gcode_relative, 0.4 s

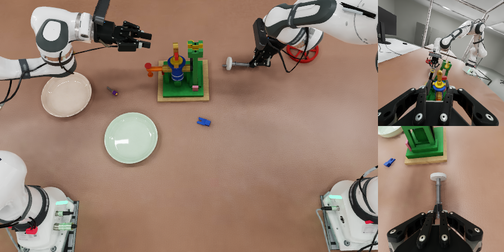R 548 -243 21, -10 42 -90, 99 2 -10, 12. L 525 155 226, -9 -96 -25, -95 1 32, 45. Camera -66 13 1039, 33 1 -94, -2 -100 -2

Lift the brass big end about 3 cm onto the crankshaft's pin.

T1 G91 G1 X-0.2 Y0.8 Z31.5 A0.0 B0.0 C0.0 S0.2
T2 G91 G1 X0.1 Y0.0 Z-0.4 A0.0 B0.0 C0.0 S45.1
